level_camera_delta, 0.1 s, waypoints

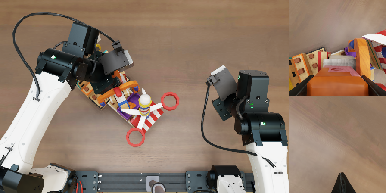R 244 695 226, 0 82 57, 83 -32 45, 0. L -83 681 272, 44 87 22, 44 1 -90, 52. Camera 896, 1 96 29, 100 -1 0

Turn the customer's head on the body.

R500500499500500500500 L503502502500514499498
